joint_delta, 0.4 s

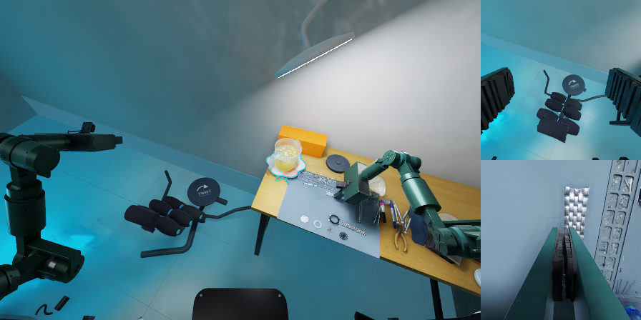R joints -74 65 104 -64 34 84 -81, 529 -431 18, 8 22 -97, 96 -30 1, 3. L joints 57 79 -85 -117 0 103 -17, 551 448 340, 74 -2 -67, -3 -100 0, 80. Torso joints 60. Base. Camera 59 1 830, 64 0 -77, 0 -100 0

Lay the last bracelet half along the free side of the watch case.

R494501501491501502503499 B500500500
